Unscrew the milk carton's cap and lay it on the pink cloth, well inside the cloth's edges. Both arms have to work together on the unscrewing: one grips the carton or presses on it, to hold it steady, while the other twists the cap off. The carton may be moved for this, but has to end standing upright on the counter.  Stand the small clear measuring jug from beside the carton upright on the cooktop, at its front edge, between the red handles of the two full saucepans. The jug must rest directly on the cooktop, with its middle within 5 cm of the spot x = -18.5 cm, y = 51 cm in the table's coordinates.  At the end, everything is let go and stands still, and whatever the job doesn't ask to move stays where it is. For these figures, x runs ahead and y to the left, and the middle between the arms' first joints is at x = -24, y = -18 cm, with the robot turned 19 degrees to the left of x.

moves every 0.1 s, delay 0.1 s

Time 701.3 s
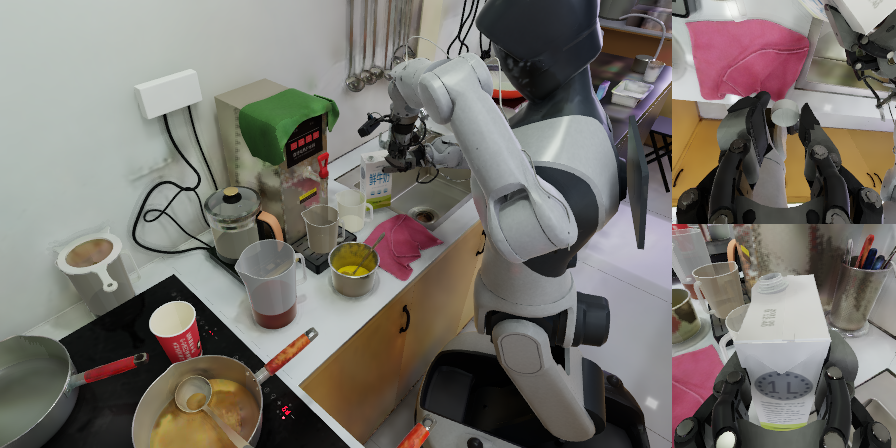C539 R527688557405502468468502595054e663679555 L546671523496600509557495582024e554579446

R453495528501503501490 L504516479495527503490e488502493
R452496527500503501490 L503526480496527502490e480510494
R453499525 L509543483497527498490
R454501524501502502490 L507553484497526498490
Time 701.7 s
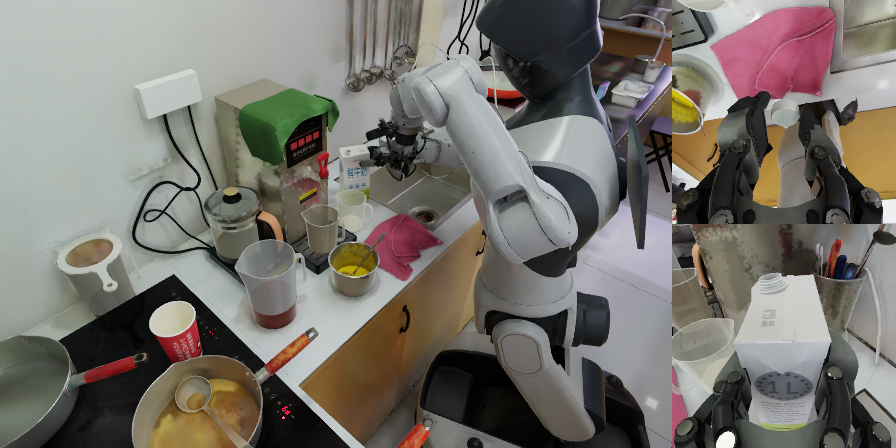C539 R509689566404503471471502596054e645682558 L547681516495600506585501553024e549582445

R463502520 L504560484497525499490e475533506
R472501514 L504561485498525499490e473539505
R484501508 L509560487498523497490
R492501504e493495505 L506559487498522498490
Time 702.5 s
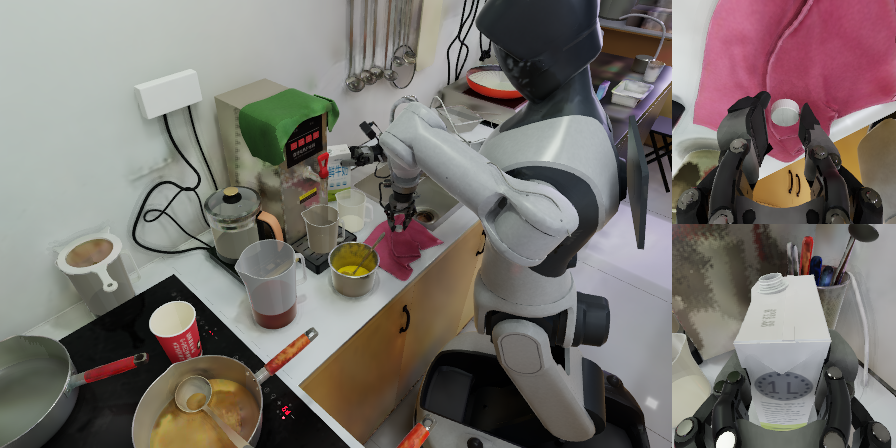C539 R498692572404500472472501596054e631683559 L548723508499600504600501502024e538607450

R499503503501501499537 L500517500500499500519
R500502503500501499537 L500510500499499500519e492518496
R500503502500501499531 L499504501500500500516e491514494
R500506502501500498511e501496504 L502501501
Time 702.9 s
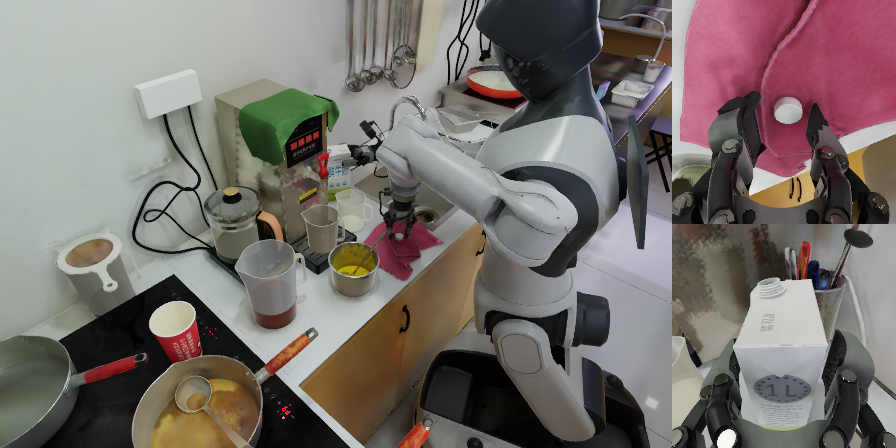C539 R498691572404499472472501596084e631682559 L548727508498600503600502502040e536613450

R500507501e501496504
R501504502
R500502502
R500502501
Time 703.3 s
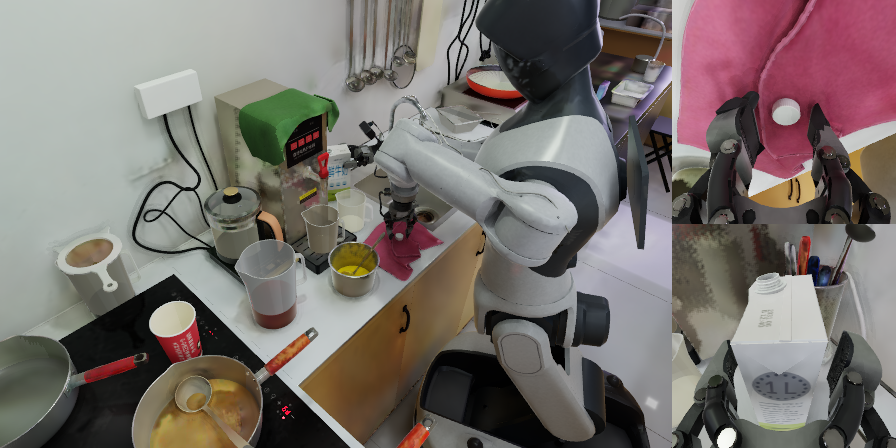C539 R498692572404501472472501596089e631682560 L548727508499600504600501502041e535614449

R500502501
hold
hold
hold
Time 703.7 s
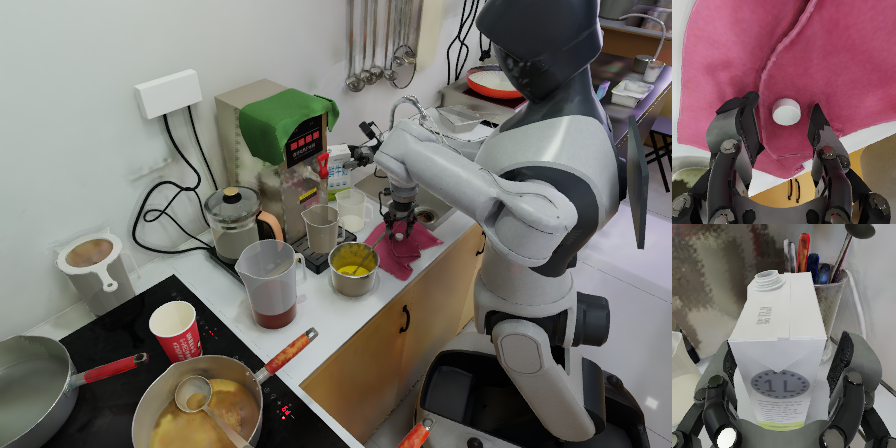C539 R498692572404501472472500596089e632682560 L548727508499600504600501502041e535614449

R505500501 L500497500
R510500503 L500494500
R522502506 L497481502
R531504508 L495469503e492491489
R537503511500501497500 L490455508500499500500e491487486
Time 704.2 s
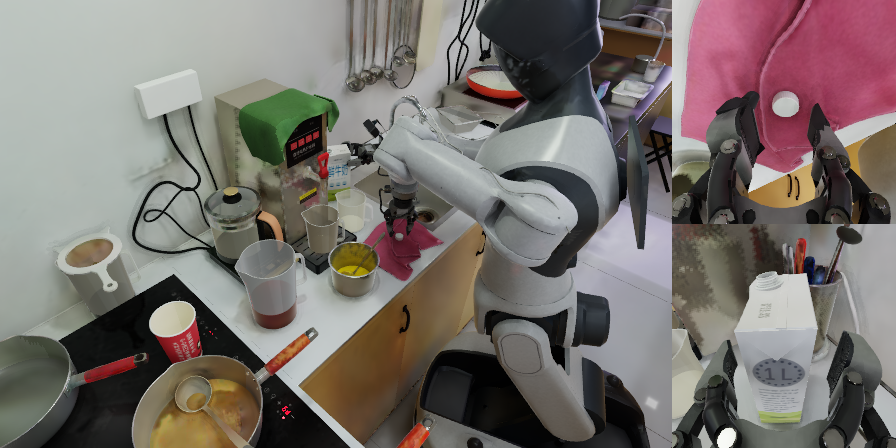C539 R503691575404500473473500596089e636680561 L548723508499600504600501502041e535612448

R539501513501502496500 L490448510
R540497517502504493500 L484452515501493500500
R541495520502506491500e545468515 L478460518501487501500
R536494517503505491500e539467514 L473473521500480501500e500506502
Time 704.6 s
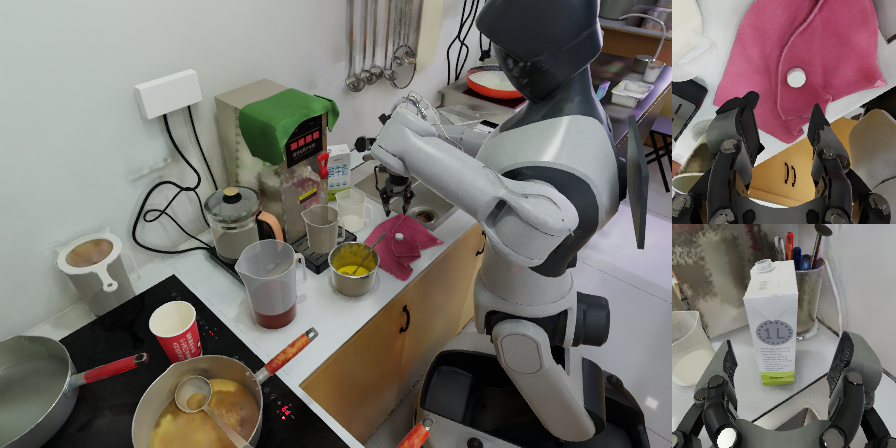C539 R517688581403505478478501597089e650675565 L543705512499600503600500509041e533607445

R530498513503504491500 L471481524500475501500e501514507
R519500507501502494500 L473490525501478499500
R511502502501501497500 L471493526501482499500
R505504499 L469497526500489500500
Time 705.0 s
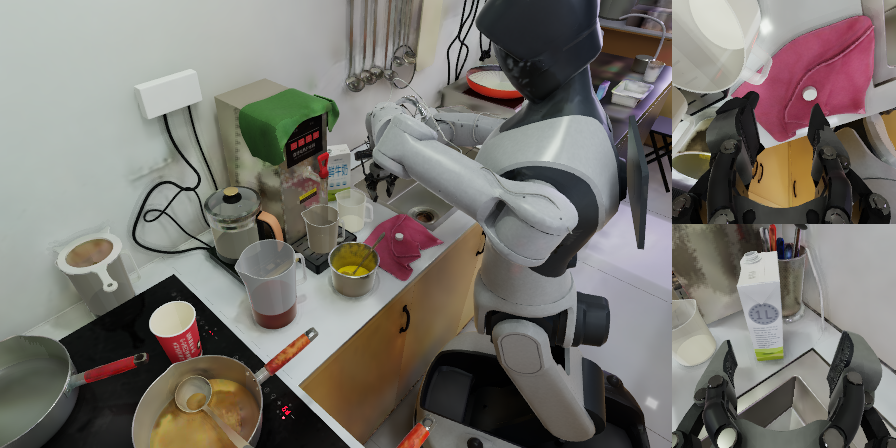C539 R526685587402514483483500599089e661665568 L530697523498600503591501541041e536612449

R503504499 L469501526500495500500
R502503499 L477503519
R502503499 L484503513
R502503499 L493501506
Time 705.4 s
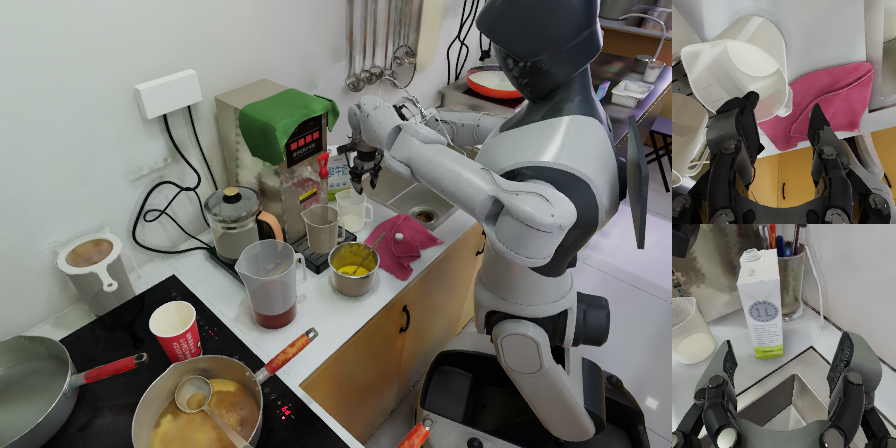C539 R527685587402514484484500599089e661664568 L521698530497600503589501545041e542619457

R502504498 L500501503
R501502499
hold
hold
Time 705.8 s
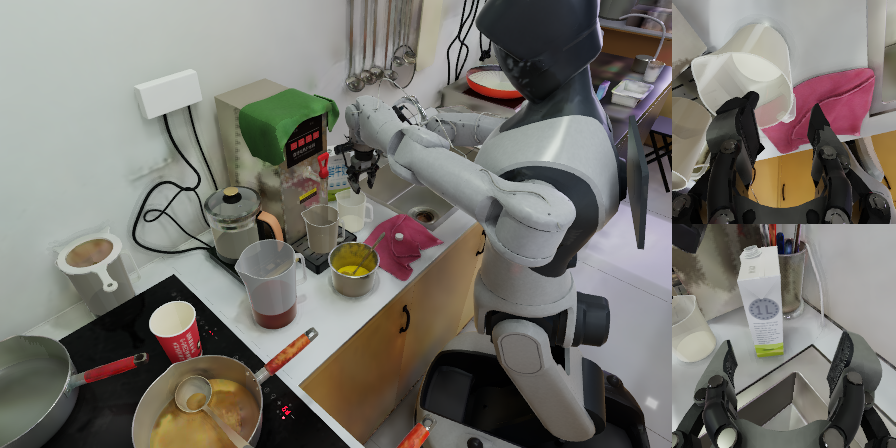C539 R527686587402515484483500599089e662664568 L520698531497600503589501545041e545622459

hold
hold
hold
hold
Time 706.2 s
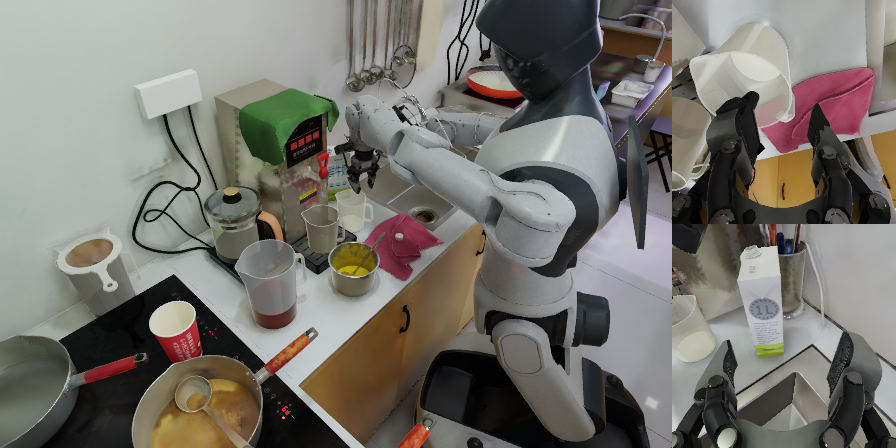C539 R527686587402515484483500599089e662664568 L520698531498600503589501545041e545623459

L500507500
L500513500
L501523500
L502529500
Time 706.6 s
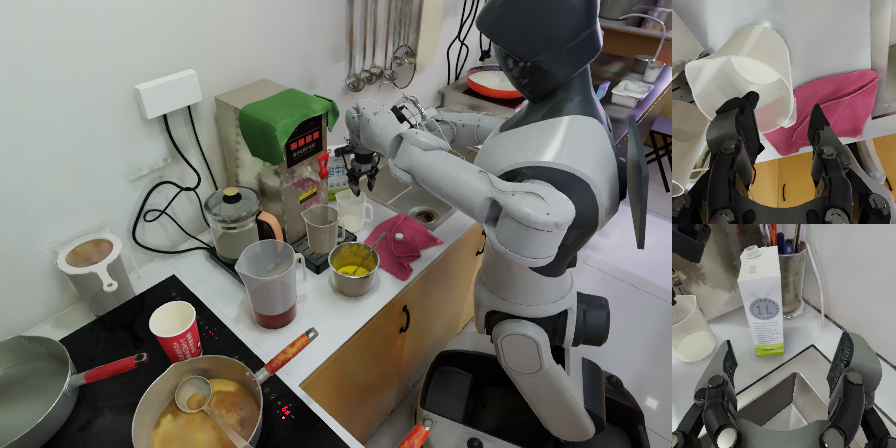C539 R527686587402515484483500599089e662664568 L519701531497600503589501545041e545625459

L503524500
L503515501
L501506502500500499460
L501503501499500499460
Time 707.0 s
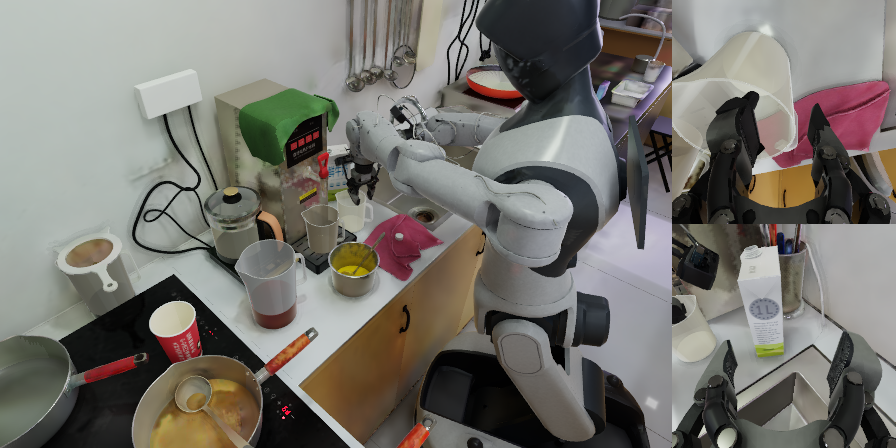C539 R527686587402515484483500599089e662664568 L520709531497600504589501545029e545631459

L501500501499500499472
L502500501499500499485
L501500501499500499485
L500500501499500500485
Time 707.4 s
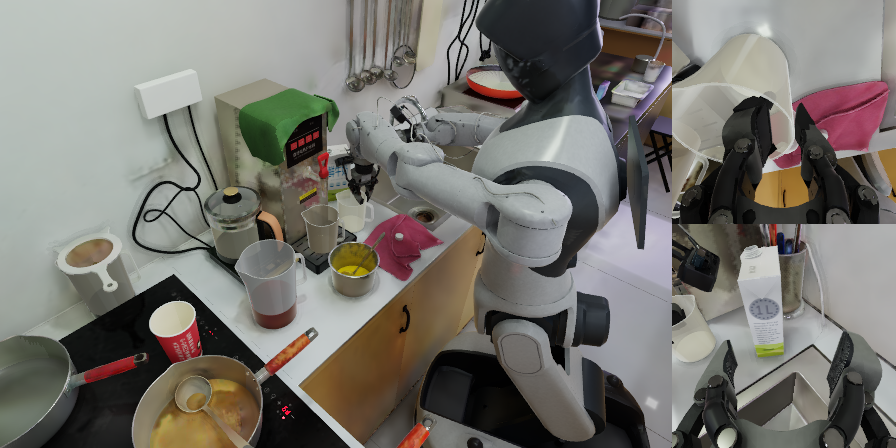C539 R527686587402515484483500599089e662664568 L520709531498600504589501545016e546632459

hold
hold
hold
hold
